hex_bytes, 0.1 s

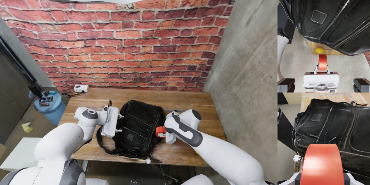R 188 892 404, -48 88 6, 16 2 99, 40. L -103 832 425, 91 42 -3, 4 0 100, 77. Camera 1146, 1 77 64, 100 -1 0

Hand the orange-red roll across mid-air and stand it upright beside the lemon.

7538067C67E77BC8168B580080080080080080002D
